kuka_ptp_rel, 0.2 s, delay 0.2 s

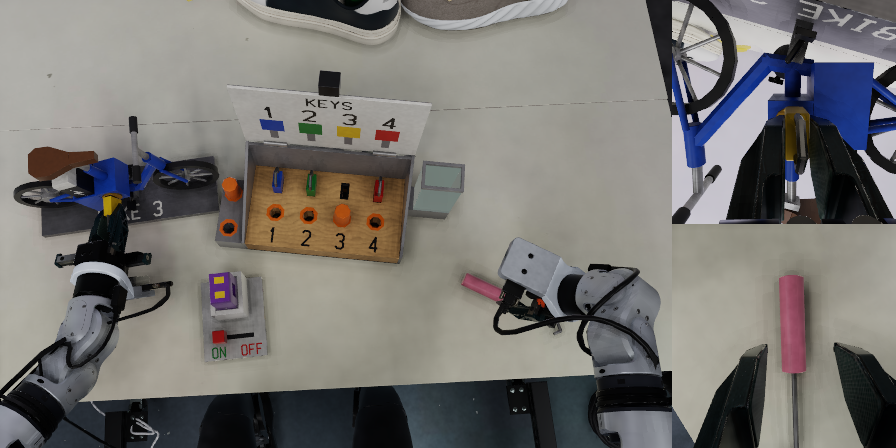R joints -15 -80 14 10 26 19 70, 254 -277 49, 22 44 -87, 88 -48 -2, 39. L joints -26 73 -55 -5 89 22 -22, 367 238 73, 95 0 -31, -8 96 -25, 12. Camera 133 -46 835, 27 -1 -96, -3 -100 0

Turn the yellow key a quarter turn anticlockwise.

R: GRIP(40.0)
L: PTP_REL {A1 1.98, A2 -0.79, A3 2.04, A4 1.33, A5 -6.33, A6 1.75, A7 6.71}
L: GRIP(0.0)
